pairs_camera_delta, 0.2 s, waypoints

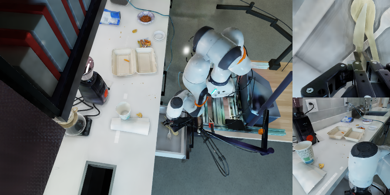R 170 182 1337, 1 45 89, -84 49 -23, 9. Camera 1114, -1 -45 -89

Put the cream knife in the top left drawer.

position x=+0 y=-1 z=-1 rotation rx=+0.0 ry=+0.0 rz=+0.0 grip=-7
